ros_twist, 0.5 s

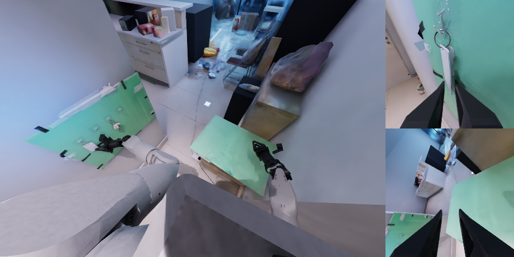R 562 -158 294, 79 49 -36, 0 -60 -80, 34. L 106 814 221, -65 76 0, 75 65 -13, 21. Base. Head 25 57. Camera 129 79 933, 49 23 -84, 43 -90 0

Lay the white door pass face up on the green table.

right_twist: {linear: {x: 0.000, y: 0.000, z: 0.000}, angular: {x: 0.00, y: 0.00, z: 0.00}}
right_gripper: {position: 0.035}
left_twist: {linear: {x: -0.004, y: 0.005, z: 0.009}, angular: {x: 0.02, y: 0.00, z: 0.00}}
left_gripper: {position: 0.015}
cmd_vel: {linear: {x: 0.000, y: 0.000}, angular: {z: 0.000}}
head: {pan: 0.00, tilt: 0.00}
